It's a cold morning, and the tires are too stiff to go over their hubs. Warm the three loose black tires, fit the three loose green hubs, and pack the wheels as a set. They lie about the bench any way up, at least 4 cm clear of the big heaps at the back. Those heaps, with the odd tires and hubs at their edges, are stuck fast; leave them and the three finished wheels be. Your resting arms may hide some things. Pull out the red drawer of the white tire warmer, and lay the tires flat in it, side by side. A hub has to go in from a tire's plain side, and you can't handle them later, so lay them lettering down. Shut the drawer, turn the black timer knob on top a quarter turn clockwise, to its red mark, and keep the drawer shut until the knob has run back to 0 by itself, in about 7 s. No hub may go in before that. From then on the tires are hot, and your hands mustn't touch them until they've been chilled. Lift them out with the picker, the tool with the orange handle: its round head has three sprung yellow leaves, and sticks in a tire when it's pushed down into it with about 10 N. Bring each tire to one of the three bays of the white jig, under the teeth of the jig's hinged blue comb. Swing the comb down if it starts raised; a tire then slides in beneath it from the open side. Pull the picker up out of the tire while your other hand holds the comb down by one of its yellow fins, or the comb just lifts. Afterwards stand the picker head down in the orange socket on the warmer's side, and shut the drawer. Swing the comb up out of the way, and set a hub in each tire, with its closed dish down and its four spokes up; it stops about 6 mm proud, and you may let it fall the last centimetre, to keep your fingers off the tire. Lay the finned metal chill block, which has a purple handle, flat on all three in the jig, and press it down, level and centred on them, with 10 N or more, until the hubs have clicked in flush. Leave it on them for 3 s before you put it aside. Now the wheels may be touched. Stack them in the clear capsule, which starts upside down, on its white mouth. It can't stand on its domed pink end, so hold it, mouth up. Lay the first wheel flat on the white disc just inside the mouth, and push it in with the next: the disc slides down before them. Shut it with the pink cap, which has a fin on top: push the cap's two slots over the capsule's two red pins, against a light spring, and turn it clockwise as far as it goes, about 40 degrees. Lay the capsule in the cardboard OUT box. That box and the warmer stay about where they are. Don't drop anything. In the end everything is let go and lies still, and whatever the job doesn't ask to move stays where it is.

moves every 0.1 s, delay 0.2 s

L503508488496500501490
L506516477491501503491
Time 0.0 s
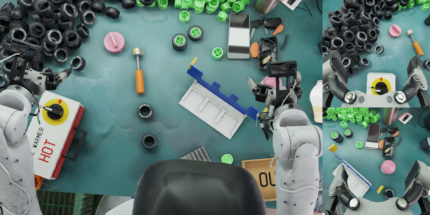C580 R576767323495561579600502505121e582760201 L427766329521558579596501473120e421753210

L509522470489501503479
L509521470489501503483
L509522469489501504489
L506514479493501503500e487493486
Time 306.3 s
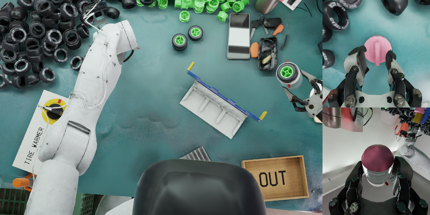C580 R588770320433513573432528432060e635700225 L464812362481591536591503541036e446733268

L501506501e509499501
L501507501
L502506500
L500503500499500499464
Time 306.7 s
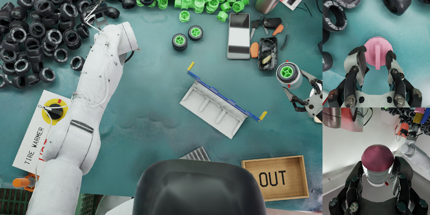C580 R588770320433513573432528432060e635700225 L464815363481591536591503541036e448733268

L501499501500501500464
L501498501500500500476
L500499500500500500491
L500500500500500500491
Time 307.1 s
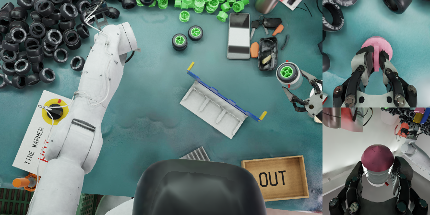C580 R588770320433513573432528432060e635700225 L464816363482592536591503541009e449732269

L500499500500500500491
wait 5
R497500500497496499490 L499487500
R493500500495492498490 L500473500
R490499502493487497490 L509466499503506499491
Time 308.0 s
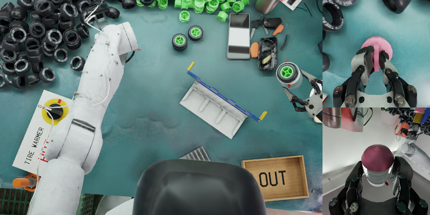C580 R588770320432514572433527431060e635700226 L465815362482592535591503541009e449733268

R488499502491484496490 L518468495505512497491
R488499503491484495490 L525477490506517496491
R488498503491484496490 L527481489506518496491
R487499503491484496490 L529484487506518496491
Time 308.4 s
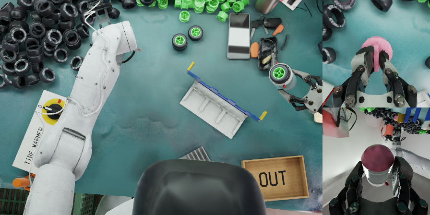C580 R584771319420524555449520416060e634698230 L469803360488591540595499531009e442737264

R488499503491484496490 L530483487506519496491
R487499503491484496490 L530483486506519496491
R488500503491484495490 L529483487506518496491
R487500502491483495490 L529483487506518496491
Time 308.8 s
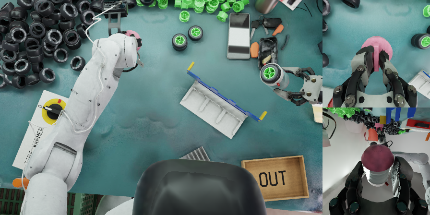C580 R579770319412533533468510406060e630697239 L479796355503588548599493508009e436742258

R487500502491483496490 L529482487506518496491
R492501503495491497490e477497527 L528482487506518496491
R498502503e488494513 L528482487506518496491
R503502500 L528482488506518496491
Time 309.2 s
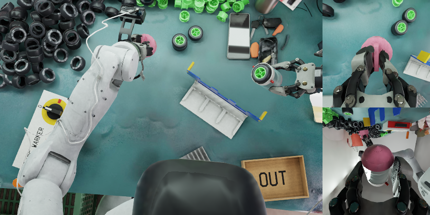C580 R573770319409541505493498400060e620697253 L492788348523582552597487477009e431744253

L529482488506519496491
L529482487506519496491
L528482487506518496491
L528482488506518496491e503501500
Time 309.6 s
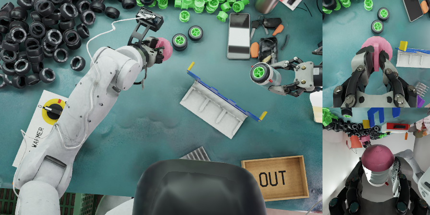C580 R574770320409542504494497400060e618696256 L501782342539577550588485454009e429744252

Re495495505 L528481489506518496491e504500502
Re495495506 L530480488506517495491
L530480488506518496491
L531479488506519496491
